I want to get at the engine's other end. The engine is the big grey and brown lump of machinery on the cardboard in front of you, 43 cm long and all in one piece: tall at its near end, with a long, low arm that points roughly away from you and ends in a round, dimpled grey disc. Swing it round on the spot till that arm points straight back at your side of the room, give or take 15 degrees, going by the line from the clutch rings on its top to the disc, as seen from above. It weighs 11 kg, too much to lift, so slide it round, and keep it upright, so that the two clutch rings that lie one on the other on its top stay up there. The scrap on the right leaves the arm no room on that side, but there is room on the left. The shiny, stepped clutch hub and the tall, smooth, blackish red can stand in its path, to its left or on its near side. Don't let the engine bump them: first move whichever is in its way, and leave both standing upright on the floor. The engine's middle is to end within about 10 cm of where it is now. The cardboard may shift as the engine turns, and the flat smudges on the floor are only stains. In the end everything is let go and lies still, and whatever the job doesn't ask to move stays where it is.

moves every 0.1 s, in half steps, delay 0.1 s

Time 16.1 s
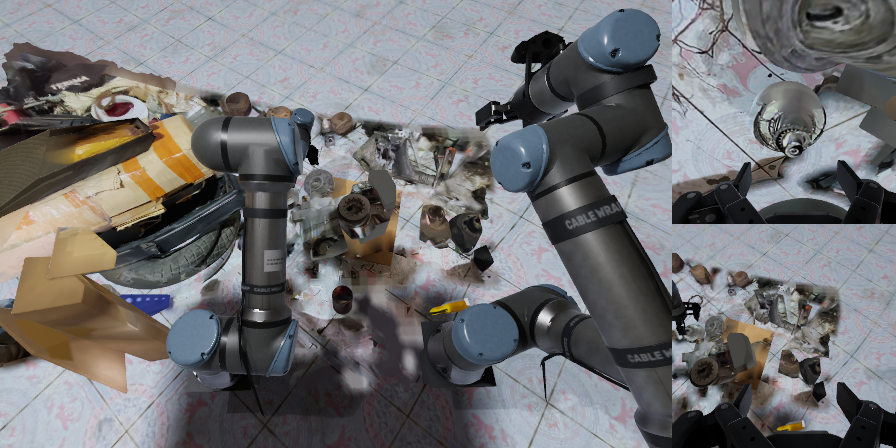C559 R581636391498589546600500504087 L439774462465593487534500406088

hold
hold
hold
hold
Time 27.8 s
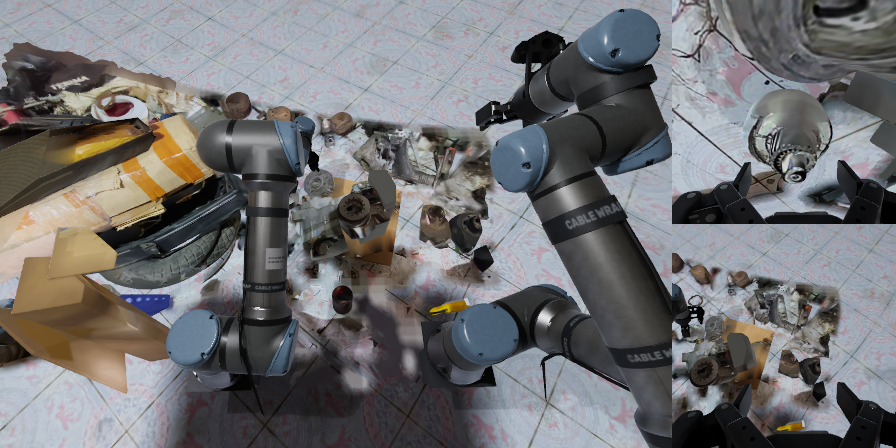C559 R581636391498589546600500504087 L439783461465593487534499406088

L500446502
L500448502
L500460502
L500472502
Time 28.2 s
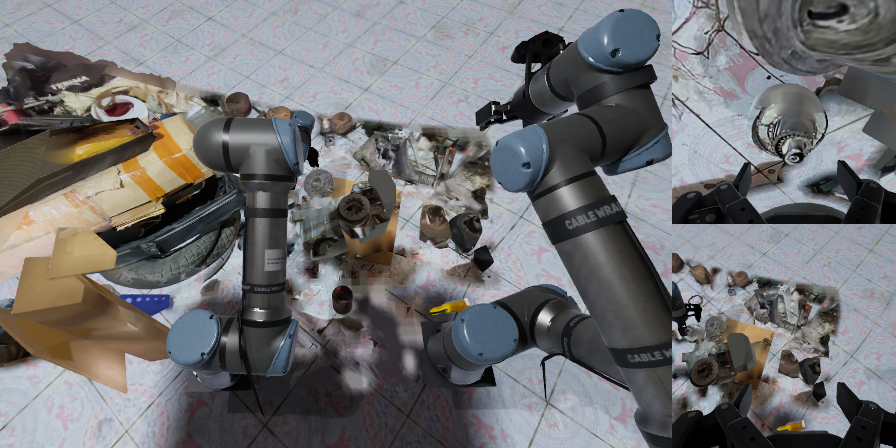C559 R581636391498589546600500504087 L439776461465593487534499406088

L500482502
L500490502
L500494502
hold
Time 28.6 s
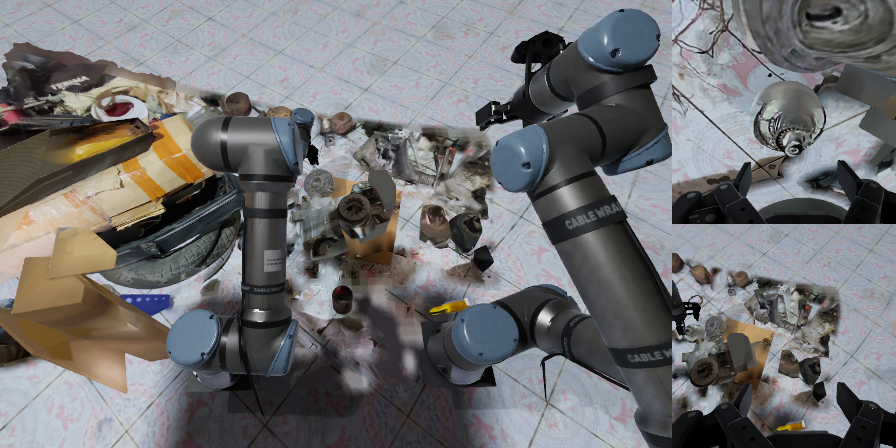C559 R581636391498589546600500504087 L439774462465593487534499406088

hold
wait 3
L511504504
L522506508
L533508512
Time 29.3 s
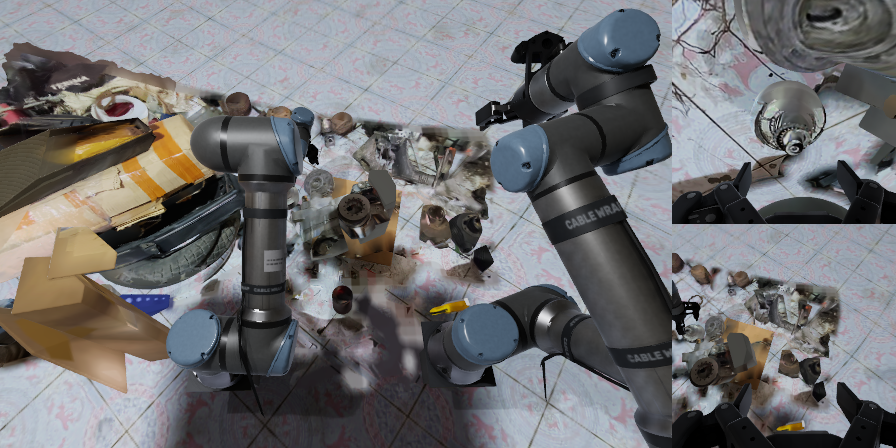C559 R581636391498589546600500504087 L439773462465593487534500406088

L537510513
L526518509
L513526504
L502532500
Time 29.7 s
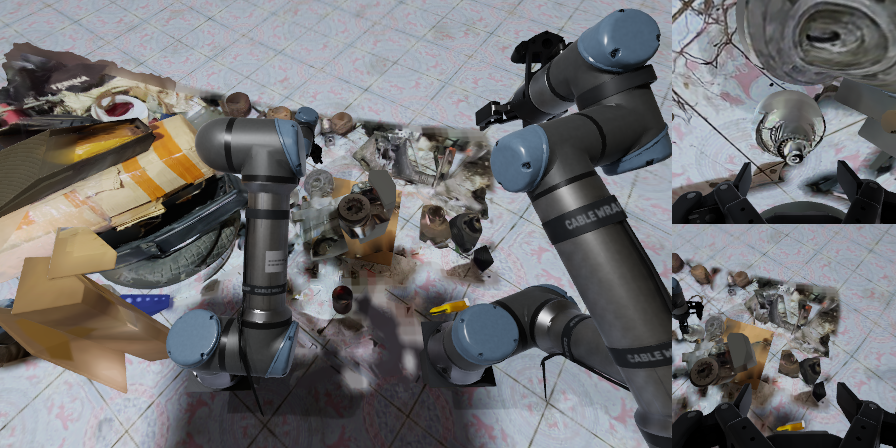C559 R581636391498589546600500504087 L443774463465593487534500406088

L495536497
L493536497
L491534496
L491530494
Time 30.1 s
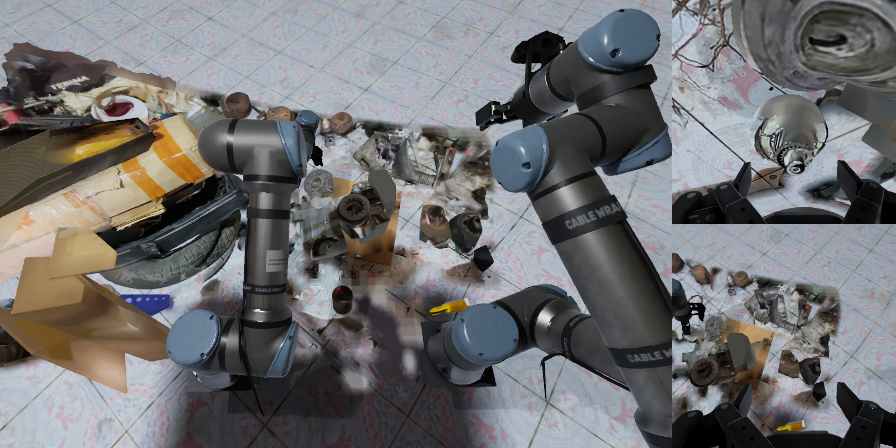C559 R581636391498589546600500504087 L443777463465593487534500406088

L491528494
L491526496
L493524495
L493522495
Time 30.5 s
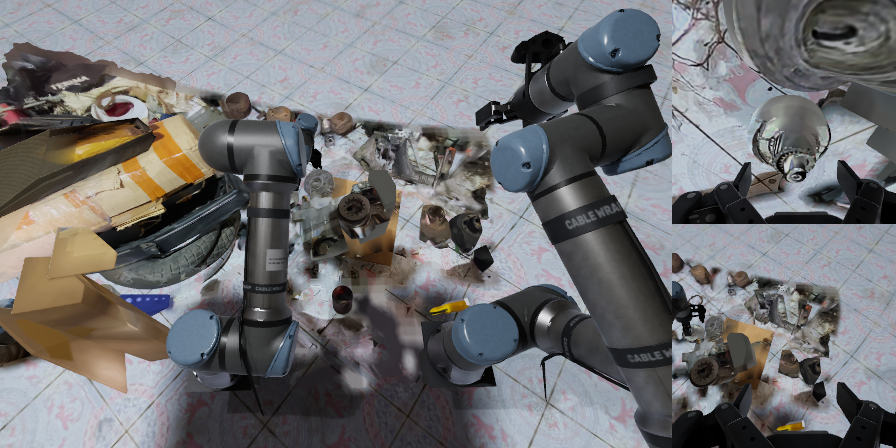C559 R581636391498589546600500504087 L442781463465593487534500406088

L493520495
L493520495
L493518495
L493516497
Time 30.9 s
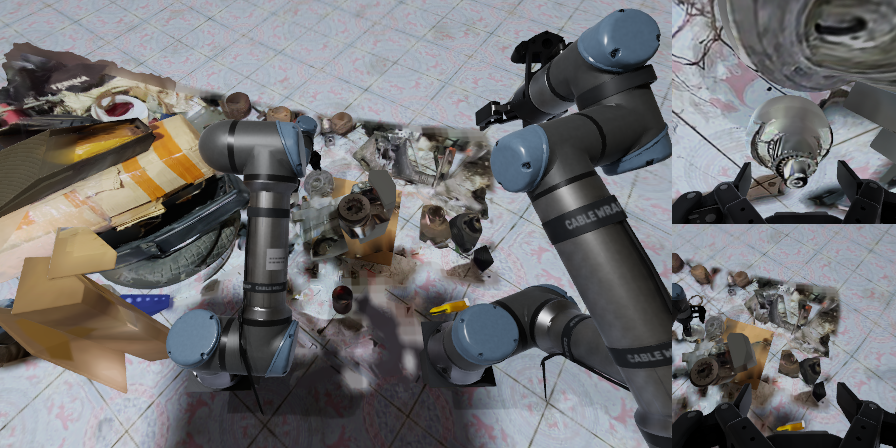C559 R581636391498589546600500504087 L441783463465593487534500406088

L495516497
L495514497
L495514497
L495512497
